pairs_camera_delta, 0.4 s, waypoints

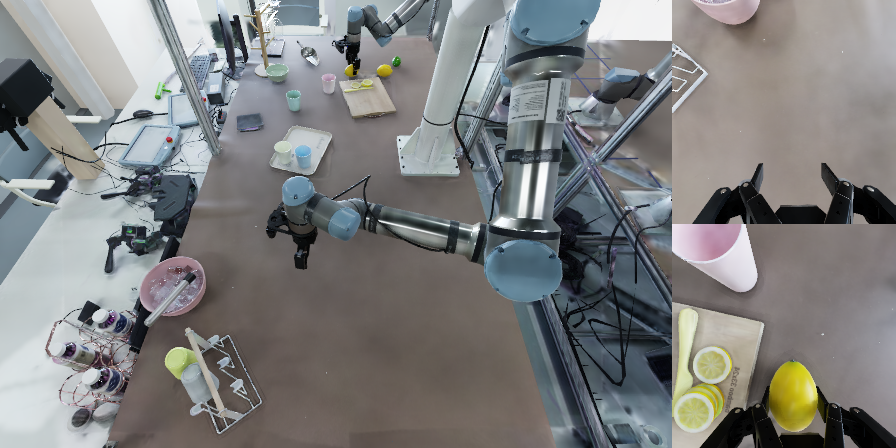R 96 -905 1856, 0 58 82, -42 -74 52, 67. L -90 99 992, 0 58 81, 20 -80 57, 87. Camera 1028, 0 -58 -82

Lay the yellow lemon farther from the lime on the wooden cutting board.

R: position x=+17 y=-3 z=-67 grip=-40 | L: position x=+0 y=+0 z=+0 grip=+1
